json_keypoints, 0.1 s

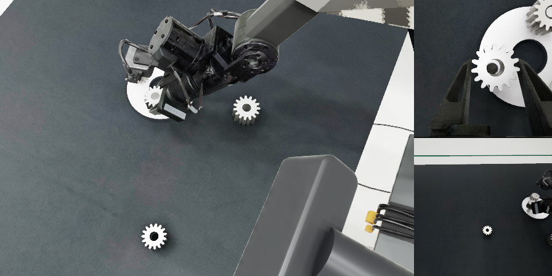R 462 125 64, 59 12 -80, 21 -98 0, 41. Camera 253 363 659, 15 -33 -93, -90 -43 0
{"arm": {"points": [391.4, 110.8, 159.8, 455.8, 155.3, 63.8, 468.5, 95.2, 64.1]}}

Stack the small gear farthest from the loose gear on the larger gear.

{"arm": {"points": [391.9, 110.5, 162.8, 461.6, 134.9, 67.7, 465.7, 115.3, 67.8]}}
